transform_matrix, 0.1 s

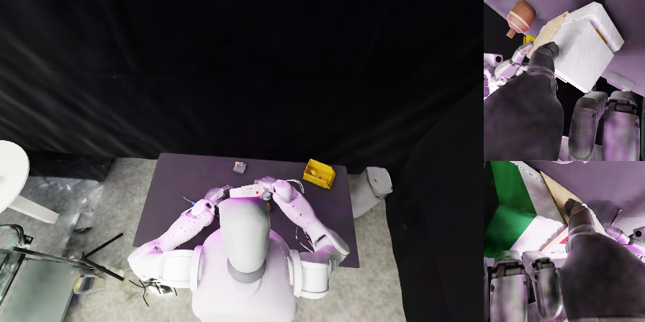R 444 -63 72, -6 25 -97, -98 -21 1, 69, tips -53 -58 200, -53 -144 201, -25 -78 97, -4 -80 91, 14 -84 82. L 413 88 68, 15 -69 -71, 98 21 0, 63, tips -50 68 196, -52 147 196, -22 83 95, -3 85 90, 15 90 78. Camera -93 -1 1357, 50 3 -87, 4 -100 -1
right matrix: 0.198 -0.978 -0.060 0.444 -0.946 -0.207 0.250 -0.063 -0.257 0.007 -0.966 0.072; gripper: 0.069; thumb: -0.053 -0.058 0.200; index: -0.053 -0.144 0.201; middle: -0.025 -0.078 0.097; ring: -0.004 -0.080 0.091; little: 0.014 -0.084 0.082
left matrix: -0.149 0.977 0.154 0.413 0.695 0.214 -0.687 0.088 -0.704 0.005 -0.711 0.068; gripper: 0.063; thumb: -0.050 0.068 0.196; index: -0.052 0.147 0.196; middle: -0.022 0.083 0.095; ring: -0.003 0.085 0.090; little: 0.015 0.090 0.078

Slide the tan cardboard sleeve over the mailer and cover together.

right matrix: 0.200 -0.978 -0.053 0.444 -0.943 -0.207 0.259 -0.062 -0.264 -0.002 -0.965 0.073; gripper: 0.096; thumb: -0.058 -0.045 0.198; index: -0.057 -0.155 0.198; little: 0.014 -0.085 0.082
left matrix: -0.148 0.977 0.153 0.412 0.695 0.213 -0.687 0.087 -0.704 0.004 -0.710 0.069; gripper: 0.096; thumb: -0.056 0.053 0.194; index: -0.058 0.161 0.193
